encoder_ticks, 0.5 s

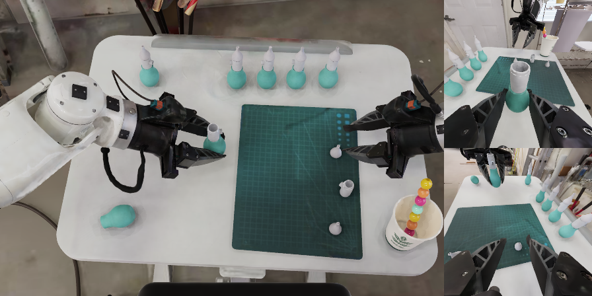R joints -29 -22 9 -87 42 3 47, 459 -182 74, 25 71 -66, 96 -26 8, 37. L joints 42 -42 -23 -86 -39 9 -49, 437 43 79, 9 -82 -56, -99 -11 0, 38. Camera 0 0 855, 49 4 -87, 3 -100 -2
1712,1798,2151,1052,2527,2088,2585,37,2527,1573,1787,1071,1602,2153,1491,38

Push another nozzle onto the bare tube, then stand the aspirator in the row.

1723,1773,2141,1077,2537,2180,2589,38,2556,1554,1767,1090,1626,2147,1487,0
